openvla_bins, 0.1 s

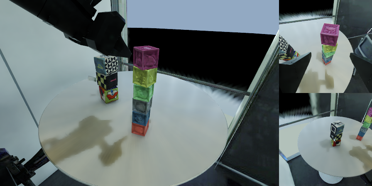R -56 -101 300, 60 27 75, 65 39 -66, 85. Camera 388, 3 -87 -49

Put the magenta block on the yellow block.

127 127 127 128 128 128 254
